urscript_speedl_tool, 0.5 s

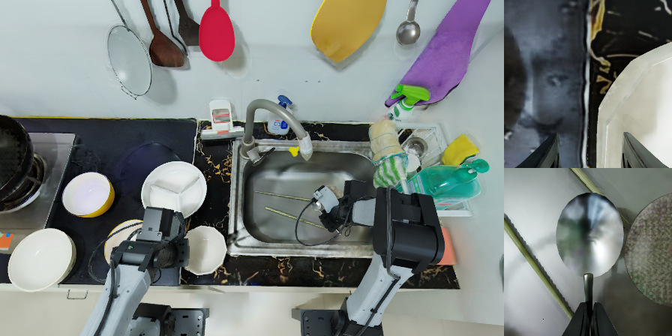R 267 939 266, -18 94 28, 78 -4 62, 6. L -191 778 115, 7 98 18, 100 -7 3, 42. Camera 1003, 1 90 43, 100 -1 0

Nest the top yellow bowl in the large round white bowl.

speedl(in_tool([0.096, -0.115, -0.175, 0.10, 0.00, -0.35]), a=5) # right
rq_move(255) # right
speedl(in_tool([0.036, -0.019, -0.124, 0.04, -0.02, 0.08]), a=5) # left
rq_move(145) # left
